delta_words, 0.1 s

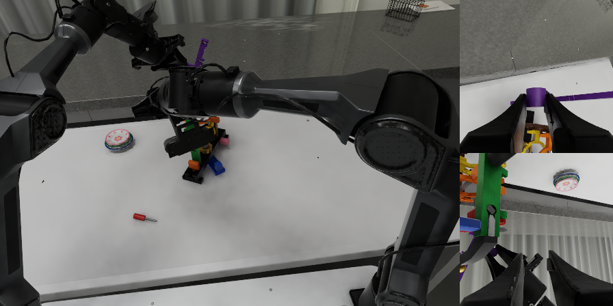R -144 350 522, -40 49 78, -88 3 -47, 22. L -138 359 687, 50 67 54, 86 -48 -20, 20. Camera 582, -3 70 72, 100 4 0

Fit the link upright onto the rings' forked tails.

R left 14 up 9 away 3 tipaway 1 ccw 3 tipleft 2 close 1 L left 22 down 7 near 5 tipaway 1 cw 1 tipleft 2 close 20
